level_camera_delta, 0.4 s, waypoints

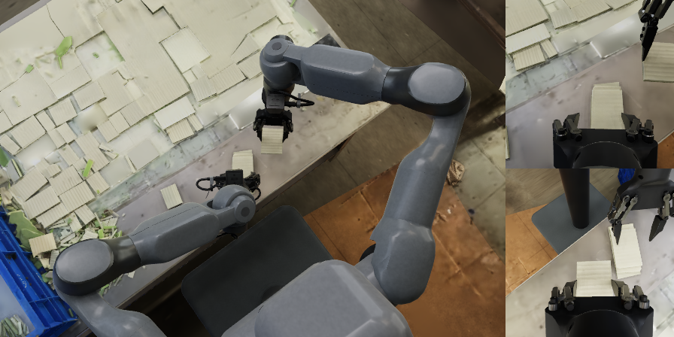R 53 1312 342, -1 94 -35, -100 0 5, 60. L -43 1359 253, -2 89 46, 100 -1 5, 74. Camera 1400, 0 98 19, 100 0 0

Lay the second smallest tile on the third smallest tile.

R436511460500493501489 L361482443489471498492
